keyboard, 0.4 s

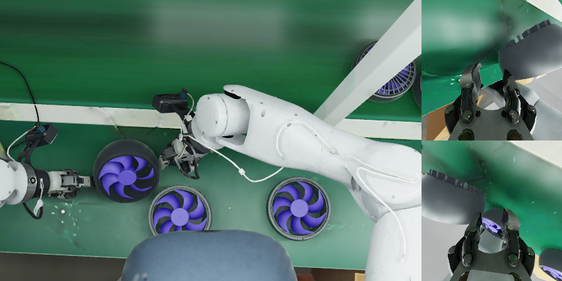R -84 1210 141, -49 83 -26, 82 54 20, 44. L -271 1212 101, 56 83 7, 82 -56 9, 44. Camera 1288, 0 99 16, 100 0 0

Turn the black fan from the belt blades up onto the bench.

R> d2 f11 s3 k8 e4 l5 L> f10 s4 k9 q5 j3
